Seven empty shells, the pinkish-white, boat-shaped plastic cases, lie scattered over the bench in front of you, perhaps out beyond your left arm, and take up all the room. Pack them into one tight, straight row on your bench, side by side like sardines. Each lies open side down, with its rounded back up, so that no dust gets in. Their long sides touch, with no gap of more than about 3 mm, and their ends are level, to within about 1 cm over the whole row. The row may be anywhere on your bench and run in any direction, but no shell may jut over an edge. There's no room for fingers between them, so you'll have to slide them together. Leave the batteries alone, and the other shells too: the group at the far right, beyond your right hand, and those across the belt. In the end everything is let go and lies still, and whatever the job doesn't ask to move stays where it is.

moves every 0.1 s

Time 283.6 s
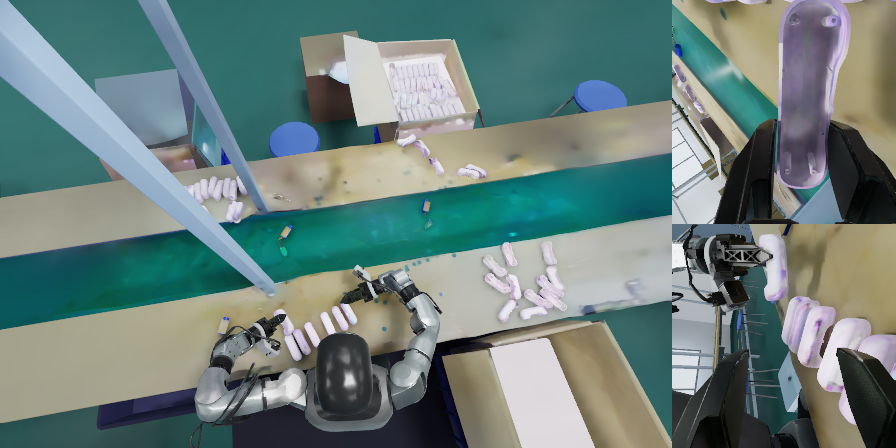C566 R501755290407520470510594533049e559723271 L453764279558563552437575480026e424698227

R494487504503506514500 L534494508510497487490e499501513
R494486504503505512500 L532490508511497487490
R495486505503505512500 L534483511514497485490
R496489503502503509500 L529482512513498487490
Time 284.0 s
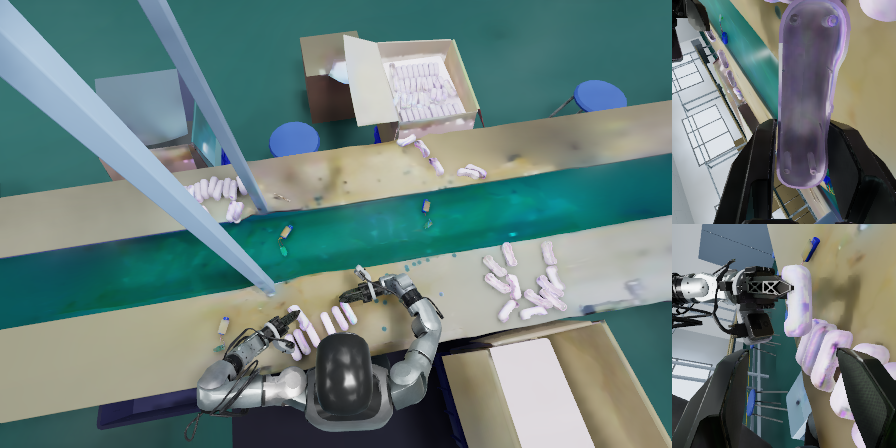C566 R499752291403509476500594535049e561726269 L466761283566545560449586491026e423700233

R497492502501502505500 L526486507511497487490
R497494500500501503500 L528485507513496485490
R498495500 L531484507515496482490
R499497501 L526484508516495482490
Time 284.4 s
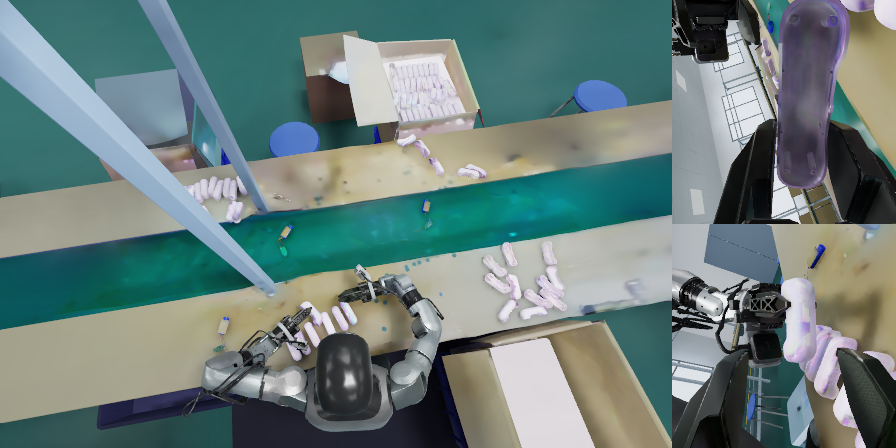C566 R498751292403506477497593536049e561726269 L477757285570523567466594504026e423705241

R499497501 L514488506511496489490
L512487507511496489490e503521510
L513486507512496487490e505524509
L514487506511497488490
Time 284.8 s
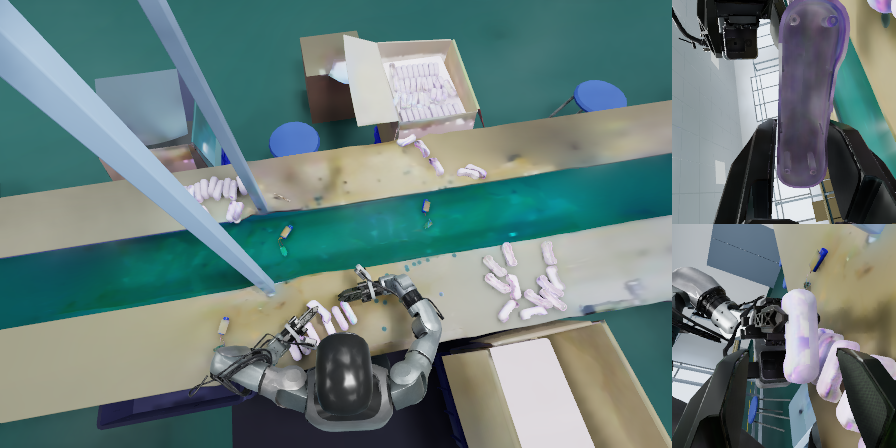C566 R498750292403505477496594535049e561726269 L482755287570505572479597514026e425714247

L510486508513497489490
L508489505511497490490
L509491504510498490490
L506491504508498492490
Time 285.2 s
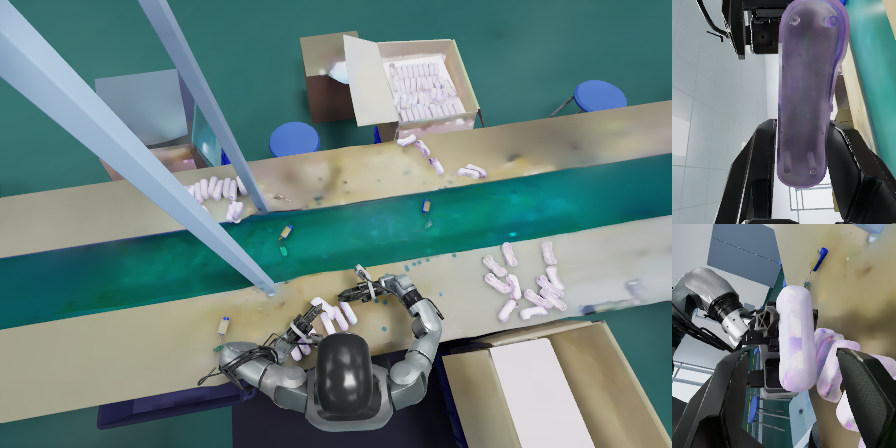C566 R498750292403505477497594535049e561726269 L486752289568488573489596525026e427721250

L505492503507498493490
L505493502506498494490
L506493502506499494490
L506493503506499494490
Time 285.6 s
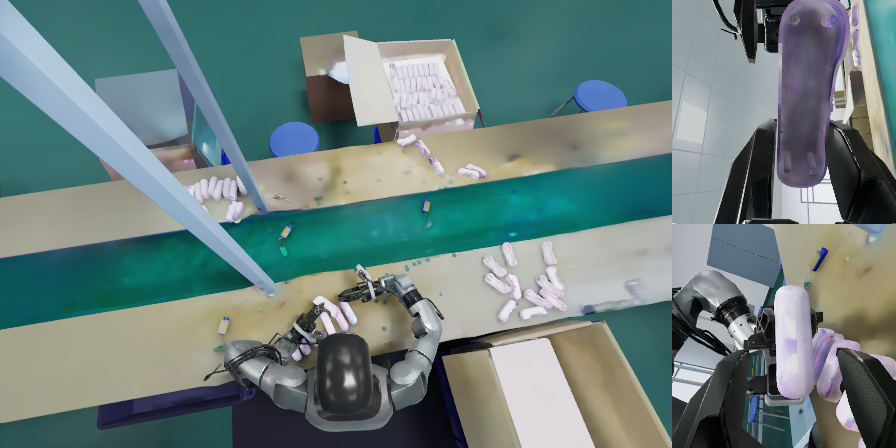C566 R498750292403505477497594535049e561726269 L488751290565479573495595531026e429725251

L504494502504499495490
L502495501502499497490
L500496500
L501497499
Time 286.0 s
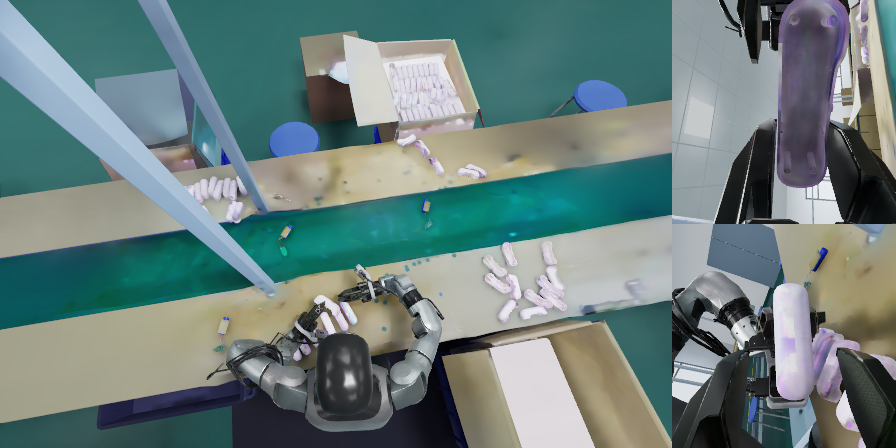C566 R498750292403505477497594535049e561726269 L488750290564476573496594534026e430726251

L501497499
L501497499
L501497499
L501498500
hold
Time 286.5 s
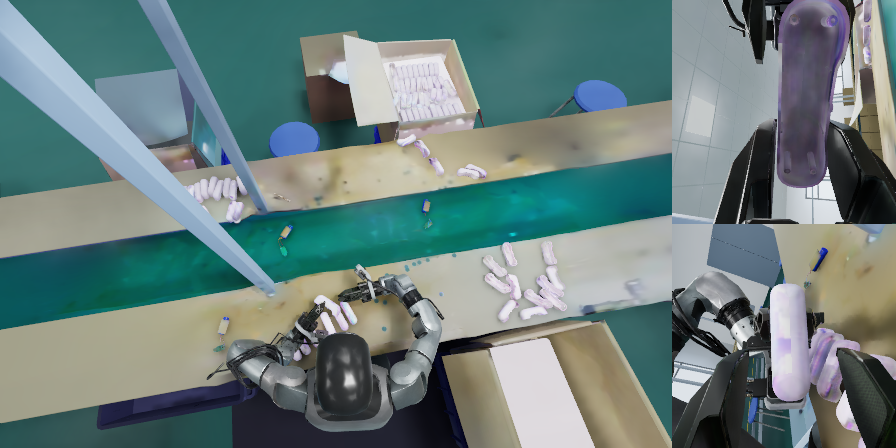C566 R498750292403505477497594535049e561726268 L489750290564475573498594534026e430727251

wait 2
R495503492501499501500
R490506484
R487506480
R485504481
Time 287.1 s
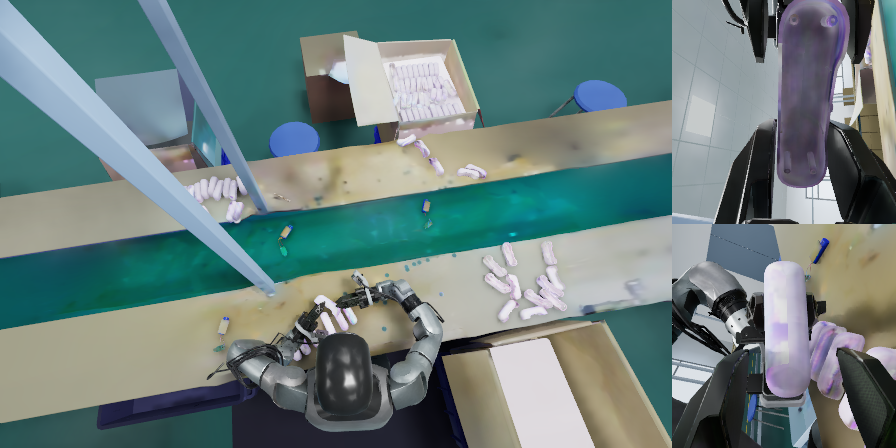C566 R495753286403505476496593536049e562729266 L489749290564475573498594534026e430727251

R488501487501500502495
R492500492501500502495
R496499496501500501489
R497500498500500501491
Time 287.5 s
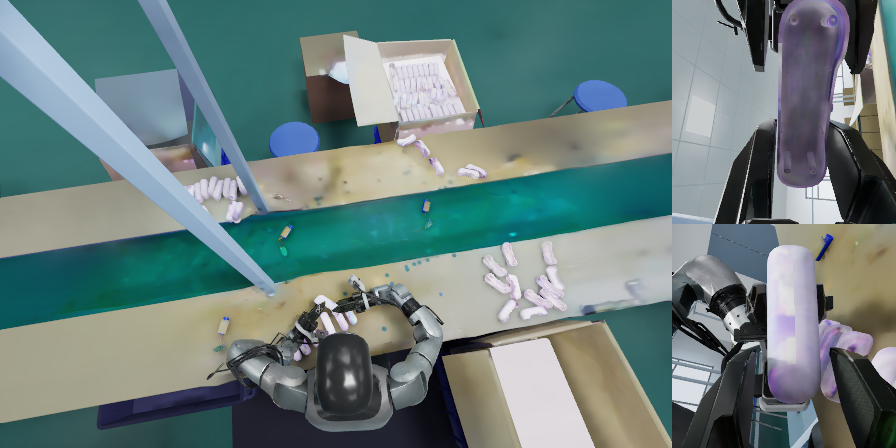C566 R493753284403505476496593537039e563731264 L489749290564475573498594534026e430727251

R498500499499500501478
R499500499499500501481
R500500500499500501490
R500500500499500501492
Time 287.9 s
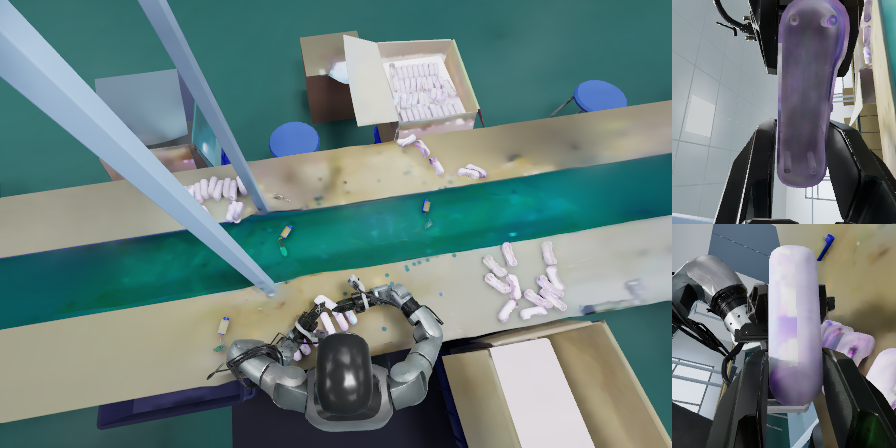C566 R493753284403504476495593537027e562731264 L489750290564475573498594534026e430727251

R500500500499500501492 L500500499500500500514
R500499499500500500492 L500499499501500500511
L497501495500501500519
L494503491500501500512
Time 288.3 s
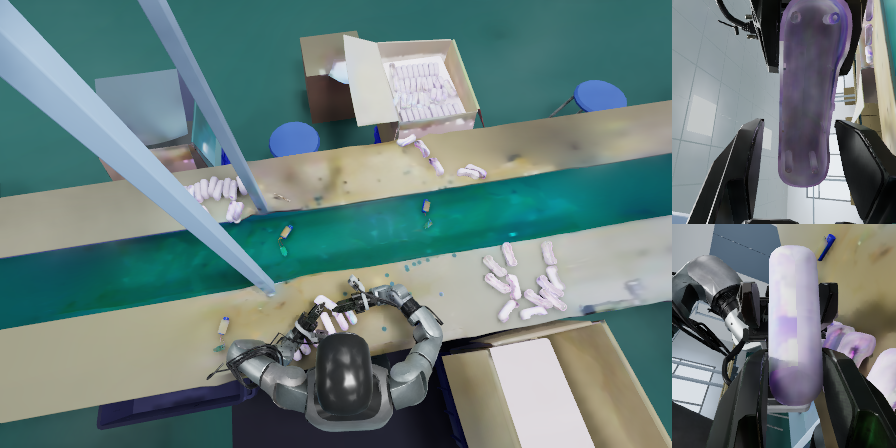C566 R493753284403504476495593537027e563731264 L488749290564475573498594535044e430726251

R504503501503503495490 L486508481500501500509
R508506501506505490490 L479512473
R515510500509507486490 L480511477493500499500
R518511500511508485490 L486508484487499497500
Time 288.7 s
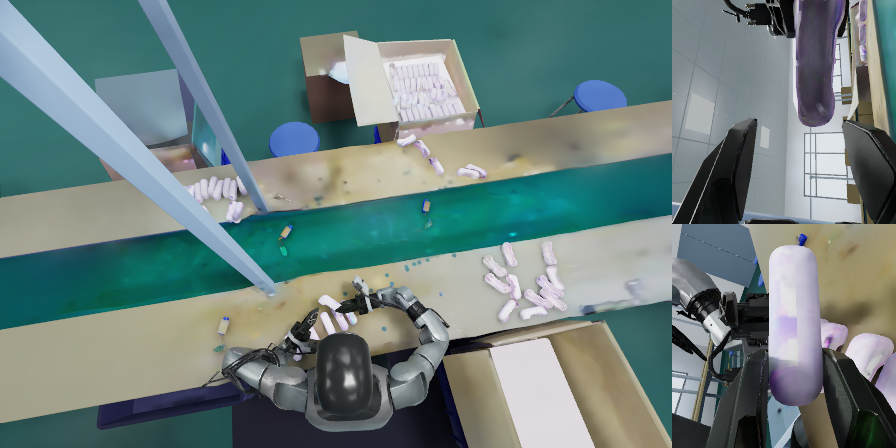C566 R497757284403518484510590543027e567730261 L482752283563476574499595532050e427725246

R520512501512508484490 L486508485480499494500
R520511502512508484490 L483512482477498493500
R519512502512508484490 L480514480475498492500
R519512502512508484490 L480514480475498492500e491482481
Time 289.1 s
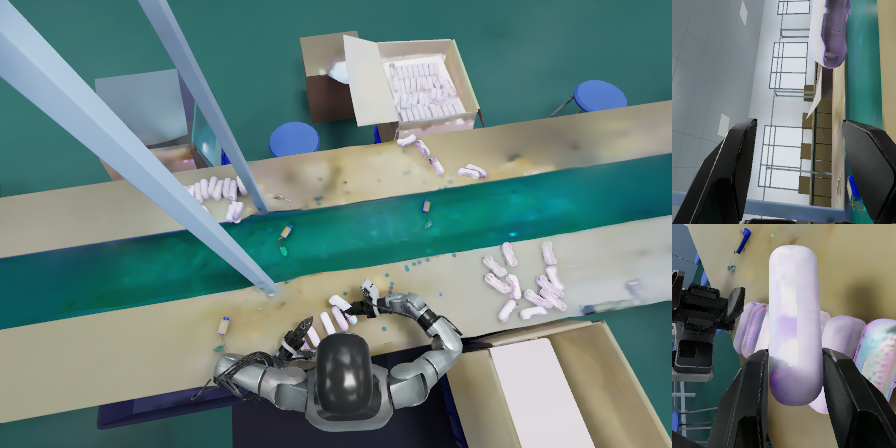C566 R506762285408539497532579553027e574727255 L477755277560490579507599508050e424720242

R517510502512508484490 L480514480475498492500e491480481
R516509502512509484490e509497483 L481511481476499492500
R514508502512509484490e507499484 L483508481477499492500
R514507504512509483490 L480510479475498493500
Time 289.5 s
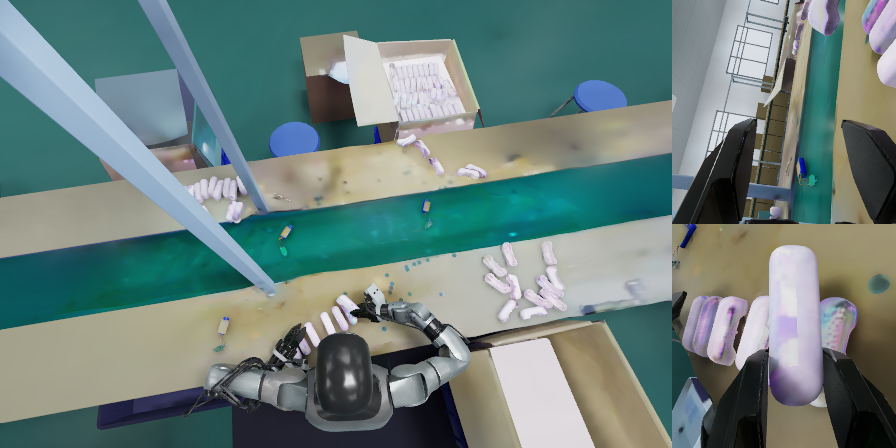C566 R512765285418555513551563559027e578725249 L470757271559504581517597483050e422712237

R514507504513508482490 L480513478474498493500
R512506503512509482490 L479515478474498492500
R511504502512509483490 L479517478474498492500
R510502502512509483490 L479517479474497493500
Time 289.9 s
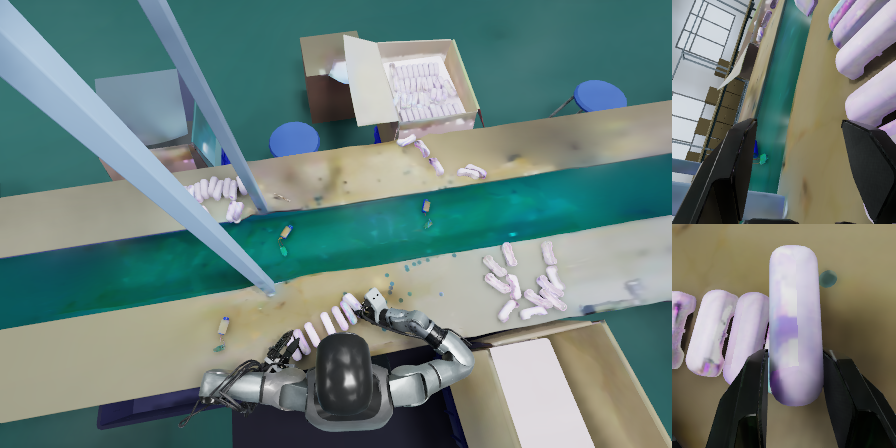C566 R516766286433568531569541560027e579725247 L464760264559520578527586458050e422707234

R510501502512509483490 L480516481474497494500
R509502501511509482490 L481515482474497494500
R508505499510509482490 L483513483474497493500
R507506498510508482490 L484511483474497493500
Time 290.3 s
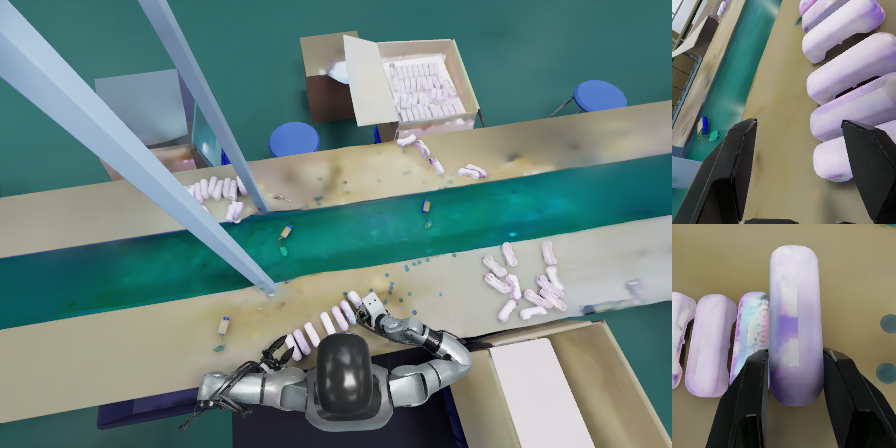C566 R519766287451573548581517556027e578727247 L460764259561535571536568436050e422704233

R507507498509507484490 L485508485474496494500
R508508499508506486490e490516499 L486506486475496494500
R507506500505504491490 L487504488475496494500
R505503500503501495490 L488503488475496494500
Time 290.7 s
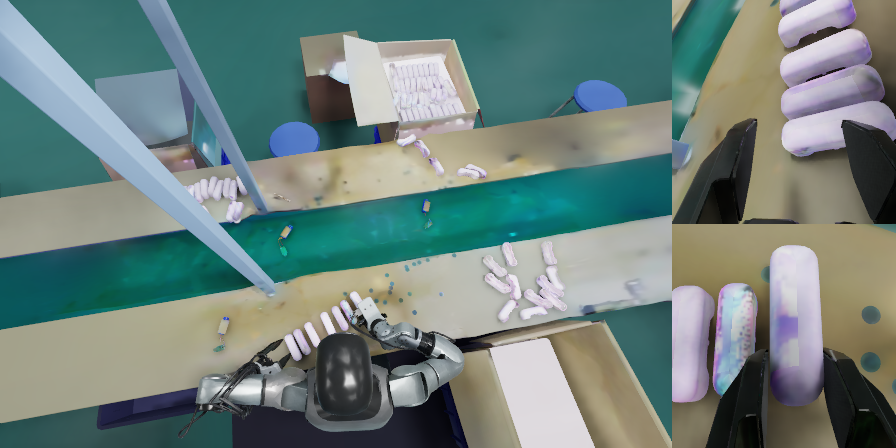C566 R520767287463575556585503552027e575731247 L456765255563548561542544421050e423701231

R504502500502500497490 L489502490475496494500
R502501499 L490503492476496493500
R502501499 L491503495484496496500
R502501499 L491504495485496497500
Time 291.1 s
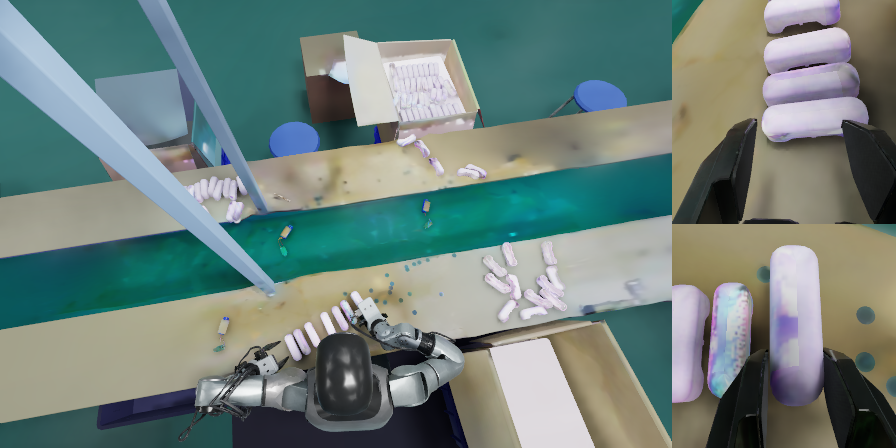C566 R521767287464574557585501552027e575732247 L455765253567555550546521414050e423700231

R501502499 L492505493482497496500
L491505494485496497500
L490505496487496498500
L491506494487497498500
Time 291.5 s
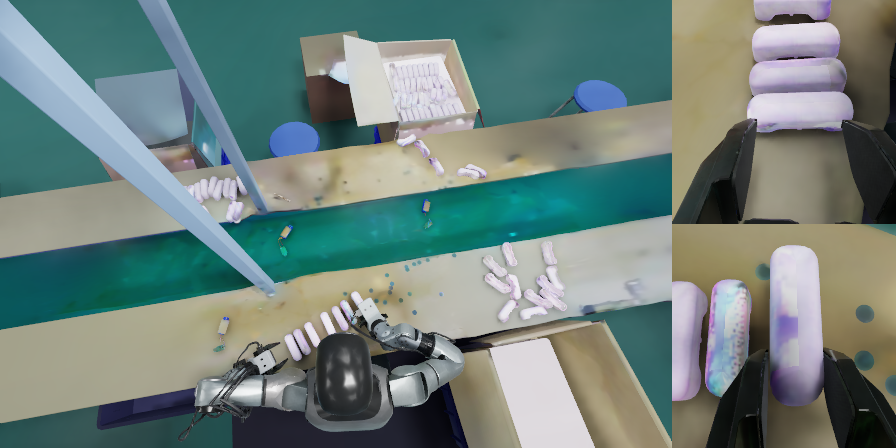C566 R521768287465574557585500552027e575732247 L454766252570559541548504413050e423700230

L492505496490497499500
L493504497494498501500
L494503496497499502500
L494503496498499502500
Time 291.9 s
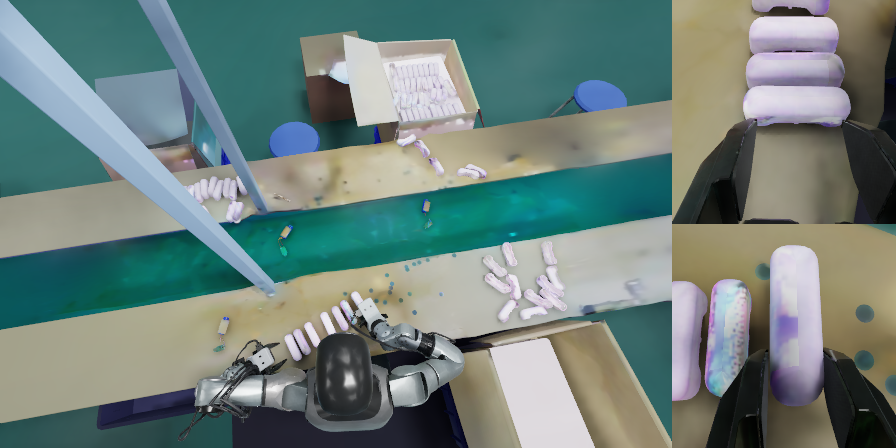C566 R521768287465574557585500552027e575732247 L454767252570560538549498413050e423700230

L494502496498498502500
L495502496
L496501497
L497501498
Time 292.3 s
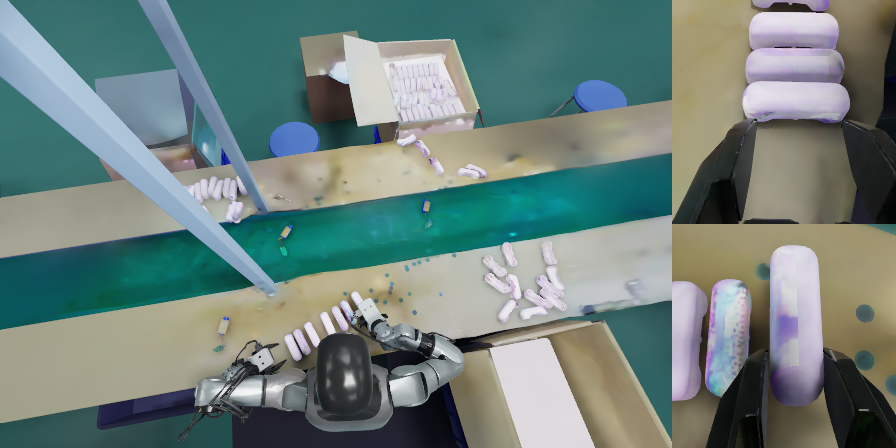C566 R521768287465574557585500552027e575732247 L453767252570561538550498413050e423700230

L498501499
hold
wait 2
R500511500500500498490
R500522500501500497490
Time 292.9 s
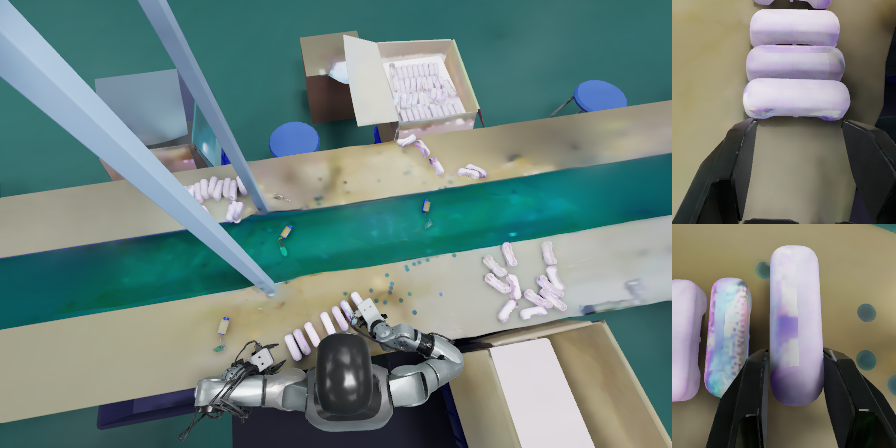C566 R520770286466574557585500552027e575733246 L453767251569561539550498414050e423700230

R501526501500500497490
R502524502
R501516502
R501510501
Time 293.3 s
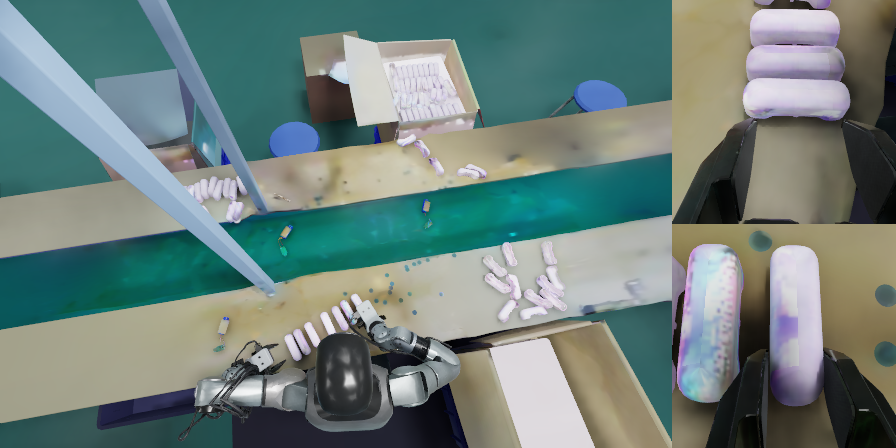C566 R521777287467575557585498552027e573735244 L453767251569561539550498414050e423700230

R500504501
R500503501
R499502500
hold
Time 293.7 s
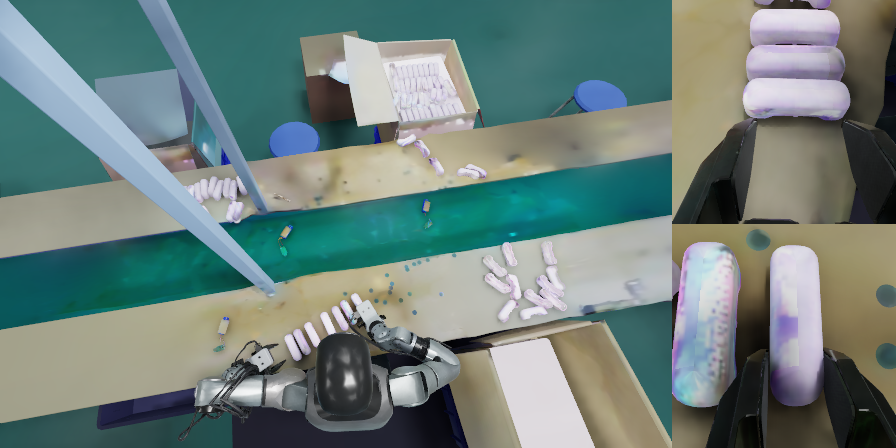C566 R521778287467575558585497552027e573736244 L453767251569561539550498414050e423700230

R500501499500500500514
R500501499500500500507
R500497499500500500505
R500493500
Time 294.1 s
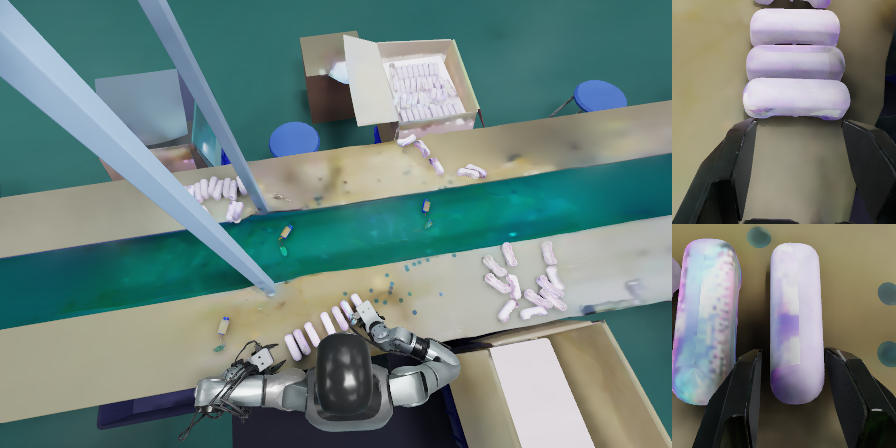C566 R521778287468575558585497552034e573735244 L453767251569561539550498414050e423700230

R502481500
R504471500
R516468500
R527471499
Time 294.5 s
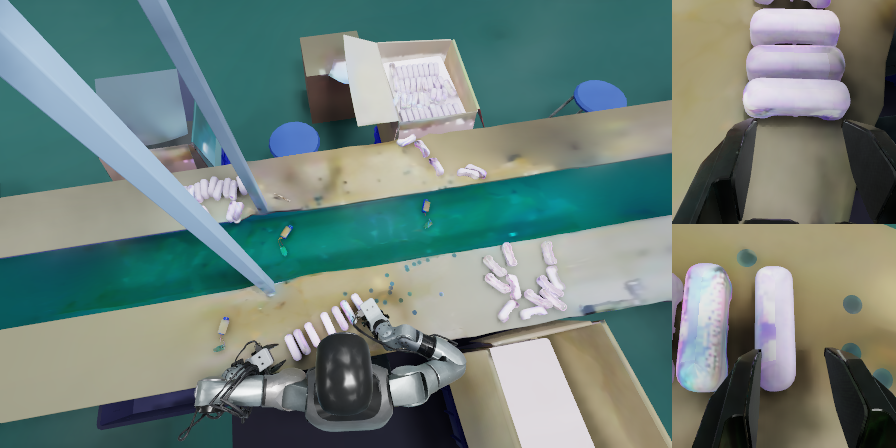C566 R526769287469575558585495552035e577729244 L453767251569561539550498414050e423700230

R535480500
R530485502500500503500
R526489505502500503500
R516489508504500502500e505484486
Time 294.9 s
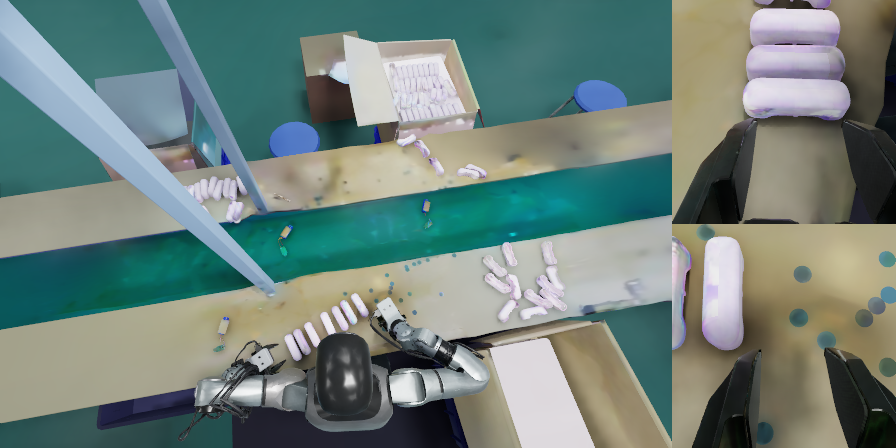C566 R537766286468577555586498552035e584715237 L453767251569561539550498414050e423700230

R522482508504500501500e505472484
R532474508503500501500
R525477509503500500500
R506479516507499503500
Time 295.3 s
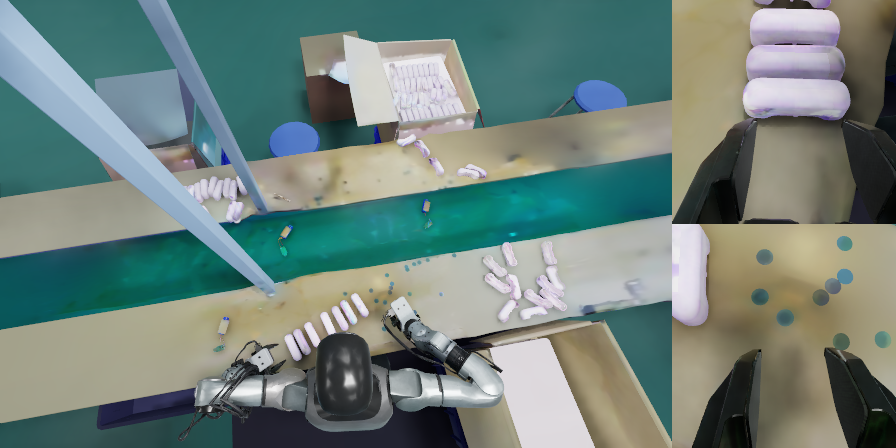C566 R546762286469577555586498552035e586704232 L453767251569561539550498414050e423700230

R497487513506500503500
R501496505
R502498503
R502498503
